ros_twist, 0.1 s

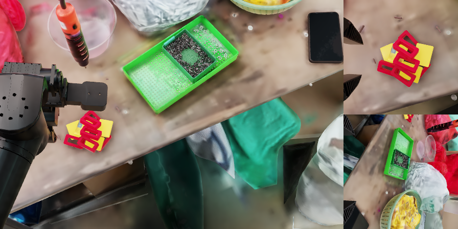R 263 -438 234, 75 32 -58, 38 -93 -1, 94. L 569 110 76, 5 12 -99, -84 54 2, 49. Camera 172 54 986, 28 -19 -94, -55 -84 0

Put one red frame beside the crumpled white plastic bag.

right_twist: {linear: {x: 0.000, y: 0.000, z: 0.000}, angular: {x: 0.00, y: 0.00, z: 0.00}}
right_gripper: {position: 0.094}
left_twist: {linear: {x: -0.057, y: -0.151, z: -0.012}, angular: {x: 0.73, y: -0.23, z: -0.96}}
left_gripper: {position: 0.037}
